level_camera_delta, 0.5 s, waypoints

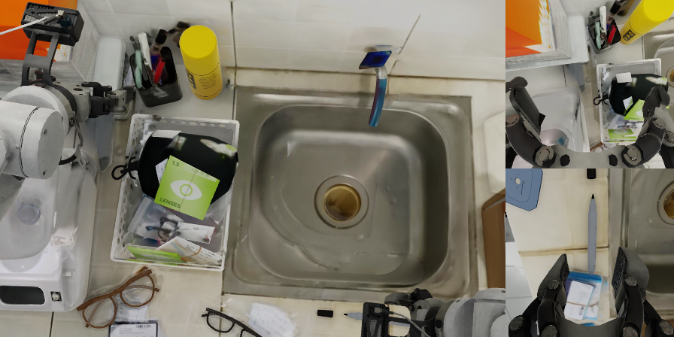R 239 1054 1, -39 92 5, 11 -1 99, 55. L -241 823 331, 9 81 58, 99 1 -16, 120. Camera 1118, 0 97 24, 100 0 0

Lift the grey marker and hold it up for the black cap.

R493521504499502500474 L512518468502497486489
